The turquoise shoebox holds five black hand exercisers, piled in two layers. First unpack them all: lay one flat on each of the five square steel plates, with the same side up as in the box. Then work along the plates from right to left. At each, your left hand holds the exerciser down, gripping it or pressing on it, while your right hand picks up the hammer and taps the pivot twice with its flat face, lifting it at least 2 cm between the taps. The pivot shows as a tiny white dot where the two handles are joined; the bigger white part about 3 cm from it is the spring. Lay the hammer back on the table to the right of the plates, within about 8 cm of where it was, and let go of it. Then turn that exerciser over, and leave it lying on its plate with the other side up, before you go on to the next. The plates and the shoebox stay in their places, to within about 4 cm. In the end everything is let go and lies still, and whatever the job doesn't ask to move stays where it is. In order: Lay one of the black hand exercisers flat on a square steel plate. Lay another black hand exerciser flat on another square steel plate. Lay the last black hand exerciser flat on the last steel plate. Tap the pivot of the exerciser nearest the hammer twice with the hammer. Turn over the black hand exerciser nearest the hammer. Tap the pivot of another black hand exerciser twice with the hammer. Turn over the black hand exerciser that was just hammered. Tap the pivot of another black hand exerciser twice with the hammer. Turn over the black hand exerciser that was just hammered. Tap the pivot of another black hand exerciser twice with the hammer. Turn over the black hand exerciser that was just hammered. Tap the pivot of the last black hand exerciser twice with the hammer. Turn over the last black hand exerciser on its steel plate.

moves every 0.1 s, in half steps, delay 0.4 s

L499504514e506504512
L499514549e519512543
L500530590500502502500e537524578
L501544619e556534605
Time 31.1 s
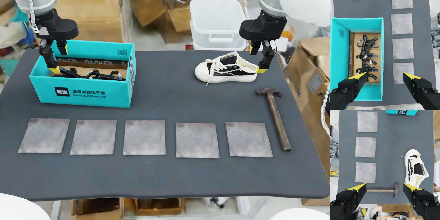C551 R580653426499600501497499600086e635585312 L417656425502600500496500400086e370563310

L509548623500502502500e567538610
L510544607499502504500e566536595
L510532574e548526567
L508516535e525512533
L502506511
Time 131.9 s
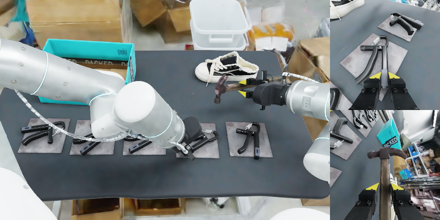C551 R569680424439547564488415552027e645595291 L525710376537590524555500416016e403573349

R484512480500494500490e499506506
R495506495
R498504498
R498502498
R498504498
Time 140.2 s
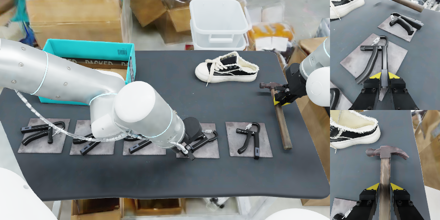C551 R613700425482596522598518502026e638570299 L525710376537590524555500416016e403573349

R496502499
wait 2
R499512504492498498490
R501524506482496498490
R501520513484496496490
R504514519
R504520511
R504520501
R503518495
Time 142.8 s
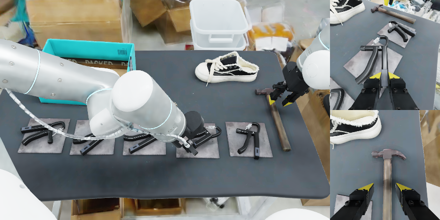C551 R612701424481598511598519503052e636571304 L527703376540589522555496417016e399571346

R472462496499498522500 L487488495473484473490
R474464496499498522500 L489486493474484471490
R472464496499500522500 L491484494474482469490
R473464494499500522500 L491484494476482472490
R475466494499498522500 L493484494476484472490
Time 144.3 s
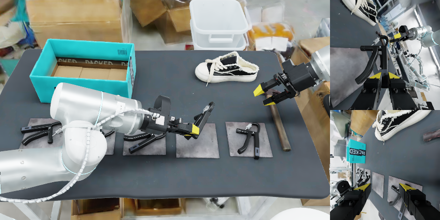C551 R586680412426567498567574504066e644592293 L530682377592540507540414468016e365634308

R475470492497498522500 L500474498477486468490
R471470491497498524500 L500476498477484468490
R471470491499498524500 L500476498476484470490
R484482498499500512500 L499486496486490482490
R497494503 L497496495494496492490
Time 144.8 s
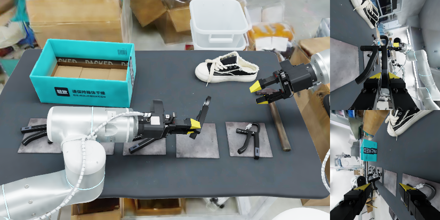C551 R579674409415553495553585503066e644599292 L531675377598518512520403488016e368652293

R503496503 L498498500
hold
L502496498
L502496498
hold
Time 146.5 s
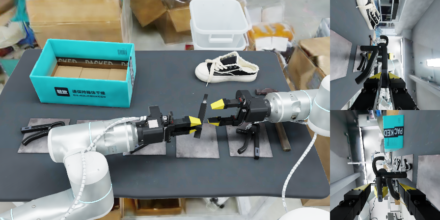C551 R540675390401498486499600496066e642624291 L531671377598502520501400503016e374665280

R488498499502502500500
R476496497502504500500
R478494491
R476496488
R473498494
R473498494
R479500493
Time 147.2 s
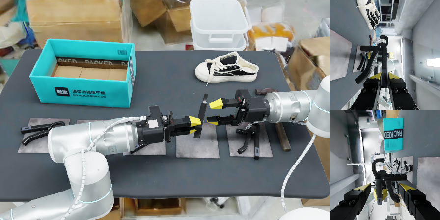C551 R539675391401499488499600497066e642623290 L531671377598502520501400503016e374665280

R485500494
R491500496500500500460
R493500496500500500460
R497502497500500500460
R497500497500498500460
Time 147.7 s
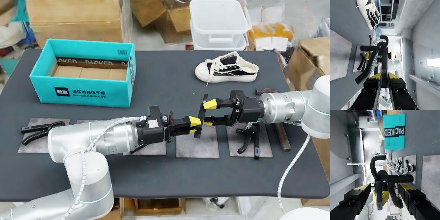C551 R534674390401498488499600497066e642623290 L531671377598502520501400503016e374665280

R497500497500498500460
R497500497500500500460
L498500502500500500518
L500500500500500500518
L500500500500500500515
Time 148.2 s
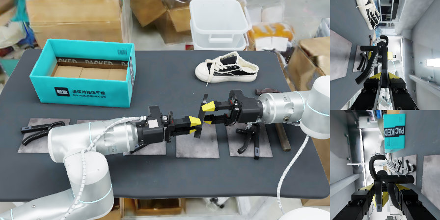C551 R533674390401499489499600497046e643623290 L531671377598502520501400503016e374665280

hold
hold
hold
hold
R510500502499500496490 L488500499
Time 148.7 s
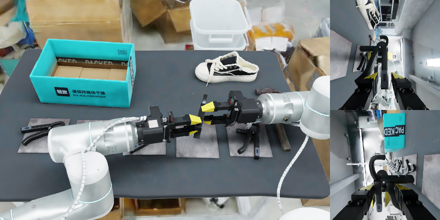C551 R533675389401499488499600497046e643623290 L531671377598502520501400503032e374665279

R520502503496500489490 L476500497
R522502503497500487490 L472502498
R508506502495500478490 L472500498
R498514502491500469490 L470500495
R489516493490496463490 L468500495505502507500
R482514490492496463490 L466500496509504512500
R482516490492496463490 L468496497516510520500
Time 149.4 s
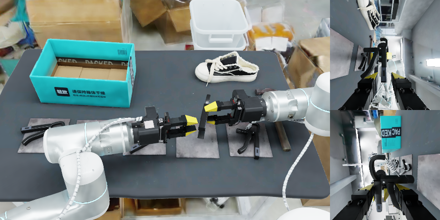C551 R536675390401504489505600495046e643619290 L528671376598502520501400503032e372664277

R482516488490496465490 L470496495519512523500
R482520490490496465490 L472494498521514525500
R482520490490496463490 L474490496522514528500
R482520490490496463490 L474490498522514528500
R482520490490494463490 L477488495523514526500
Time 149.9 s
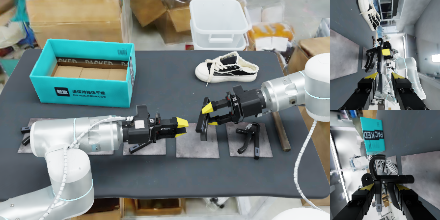C551 R536681391407536488537592485046e643596295 L520672375598510516511401496032e365654276

R483524492490494465490 L477488495521514525500
R483524494492496463490 L477488495520514527500
R485524494492498463490 L476486497522514528500
R482524490490496463490 L477484495523514526500
R483526492490496465490 L477484495523514526500
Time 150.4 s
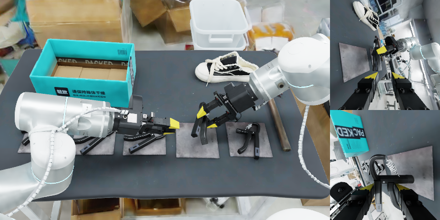C551 R535686390424562483565573477046e635573306 L513672373595531508532408477032e357633283

R482526496490496465490 L476484497520514527500
R484526496490496463490 L476482497520514527500
R484526500492496463490 L478482497523514526500
R482526500492496465490 L479482495523514526500
R484528500490496465490 L479480495521514525500
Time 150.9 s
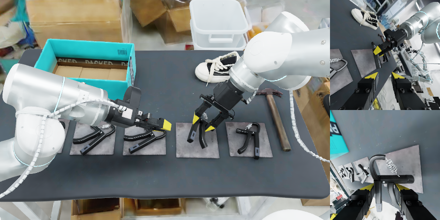C551 R533692390445580477583549472046e621557319 L506670372587549506547422459032e353614287

R483528502490496465490 L478478497520514527500
R480526506492496465490 L478478497522514528500
R482526506496498481490 L482478498519512523500
R484528507 L486480497516510518500
R497530505 L486482499514508518500
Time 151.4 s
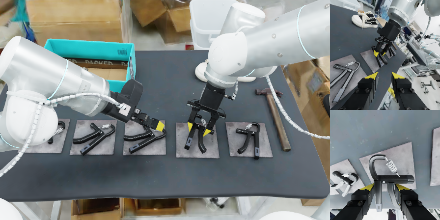C551 R532700388477591467594513469046e599547334 L499668371572569507558446439032e354591289

R503524503 L482480496517510522500
R502516500 L481476496521512525500
R502506502500500498521 L490480498513508515500
R499502504500500498521 L500488500505504505500
R499500504500500500518
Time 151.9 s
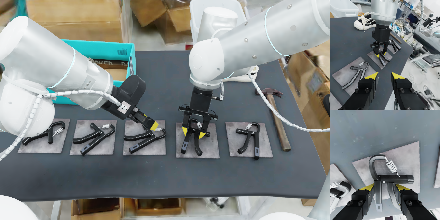C551 R529706389488593464595501470046e588548342 L495665370560579511560465428032e356576289

hold
hold
hold
hold
R500472500 L481478496508504510500
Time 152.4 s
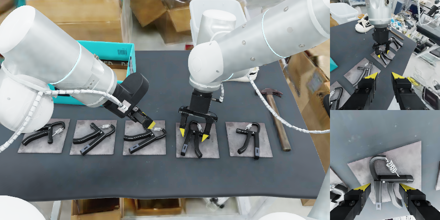C551 R530708389489593464595500470066e588549342 L493661370552584516559478422032e359566286

R500444500 L461456493515510522500
R496420507502500500476 L450434495523512526500
R496412509504500501476 L448424496523512526500
R496444509504500501486 L467448499515506514500
R498476508 L488472506509500504500
L500494500
hold
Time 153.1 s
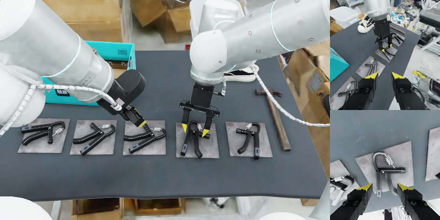C551 R530698388489592463596499471051e590546338 L485655368540589520555494417032e362557278

hold
hold
hold
hold
R509494514503500503500e510502494
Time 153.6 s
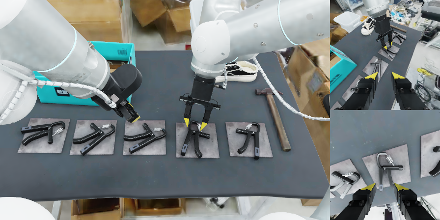C551 R530693390489593465596500471043e591543335 L482650368537590524554500416032e363553271

R535482555515496507500e536504479
R576466606529492515500e569512460
R624456639541492518500e601524437
R675456651547494519500e623540420
R716474634549494517500e633560405
R746502600546498513500e632582397
R750538553539500509500e623598393
R734570511532500505500e606606397
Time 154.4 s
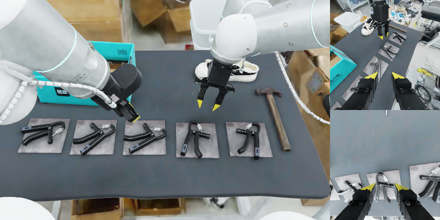C551 R545686411481597484597517482043e606547326 L482650368537590524554500416032e363553271

R696590479522500503500e583602408
R646590464514500503500e558586427
R589564471508500502500e533556454
R541530483e513524478
R511508496
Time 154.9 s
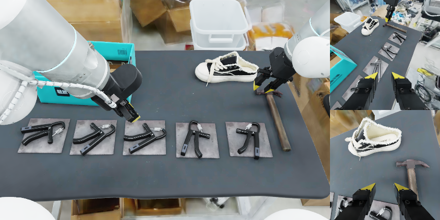C551 R597690430472594519596529500043e634567304 L482650368537590524554500416032e363553271

hold
hold
hold
L496510509e494510507
L485540527498498498500e483536529
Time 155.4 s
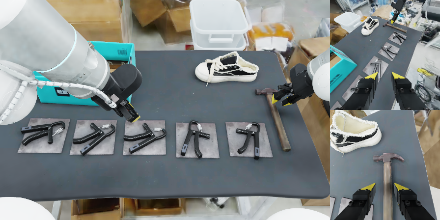C551 R613700425471593524596529501043e641577295 L482650368537590524554500416032e363555272

L477584546497494493500e469574554
L473634553495492493500e464602578
L478676542495496497500e471620592
L491698522491500502500e482624598
L503694503493504505500e493614593
L512662492495506505500e503592577
L509612486495506503500e505558550
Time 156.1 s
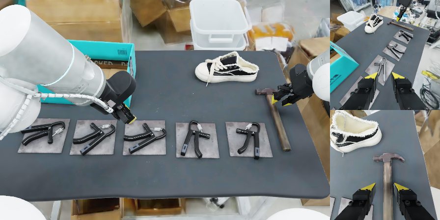C551 R613701425471593524596530502043e641578295 L478662376538588527556501417032e358565279

L504554491e505526524
L499520496
L500504498
hold
hold
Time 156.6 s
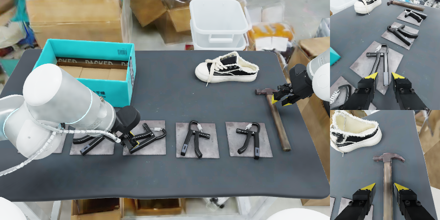C551 R613701425471593524596530502043e641578295 L479700379537589525554501416032e356590297

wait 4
R500506500 L500506500
R498512500 L502512498500498500500
R498516500 L500514498
R498516500 L501512496
R500514500 L500510498500498500500
R500514500 L500510498
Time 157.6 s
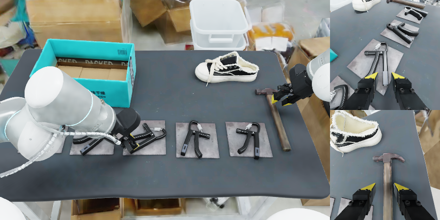C551 R613701426471593524596529502043e641578295 L479703378537590524554500416032e356591298

R500510500 L500508498
R500508498 L500508500
R500508500 L500508500
R500508500 L500508500
R500508498 L498508500
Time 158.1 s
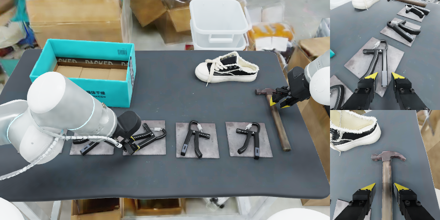C551 R612705426471593524596529502043e641579297 L479705378537590525555500416032e356592299

R500506498 L498506500
R500506500 L500506500
R500506500 L500506500
R500508500 L500506500
R500508500 L498506500
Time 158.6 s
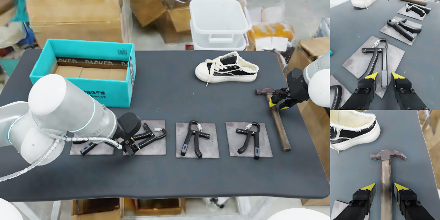C551 R612706426471593524596529502043e641580297 L479707378537590525555500416032e356593299

R500506500 L500506500
R500506498 L500506500
R500506500 L500506500
R500506498 L500506500
R500506500 L500506500
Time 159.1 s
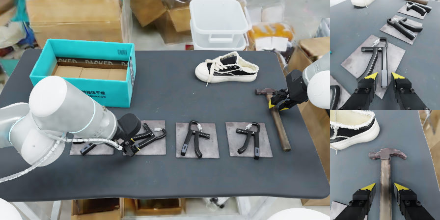C551 R612708426471593524596529502043e641581298 L479708378537590525555500416032e356594300

R500504500 L500504500
R500502500500500500460 L498502500498498500468
R500500500500500500460 L498502500500498500468
R500500500500500500471 L500502500500498500481
R500500500500500500474 L500500500500500500486
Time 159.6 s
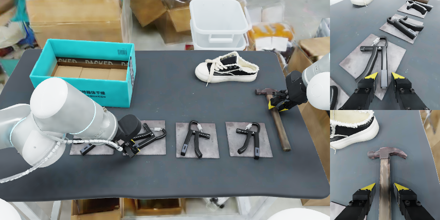C551 R612709426471593524596529502043e641582298 L479710378537590525555500416032e356595300

R500500500500500500474 L500500500500500500486
R500500500500500500474 L500500500500500502486
hold
hold
hold
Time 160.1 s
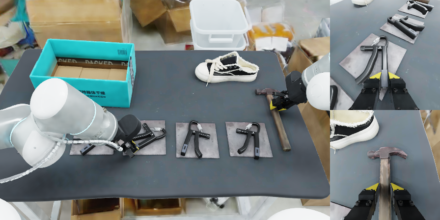C551 R612709426471593524596529502028e641582298 L479710378537590525555500417016e357595300

hold
R498478500
R498456500
R479420501508492500490
R460394505518484500490
R440390501523478499490
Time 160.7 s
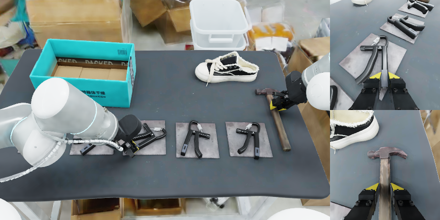C551 R612709425471593523596530502028e641581297 L479710378536590525555500417016e357595301

R431394498525478500490
R427396496525476500490
R428398494525476500490
R429396496525476500490
R430396494524476501490
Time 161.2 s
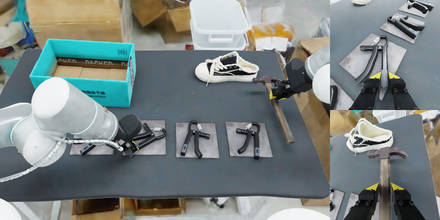C551 R605691425469590530595528515028e642575289 L479710378536590525555501417016e357595301

R455430498530450484490
R482466500539424466490
R496490501540418460490
R498492502540418462490
R500490502540418462490
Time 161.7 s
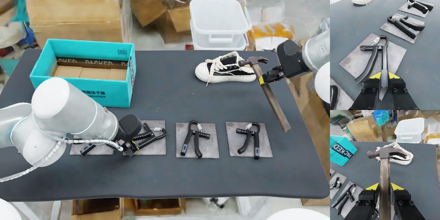C551 R590671424463584539590522538028e643572278 L479710378536590525555501417016e357595301

R501488504540418462490
R503488505540418460490
R501488504540420460490
R501488504540420462490
R500490502540418462490
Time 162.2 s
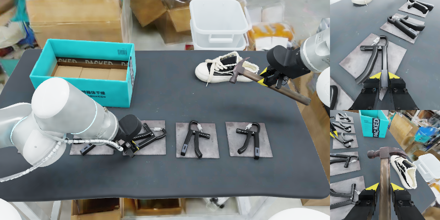C551 R587668423462584539527469591028e646583273 L479710378536590525555501417016e357595301

R501490504523454479490
R503490505505492495490
R503490503
R502492502
R502492502
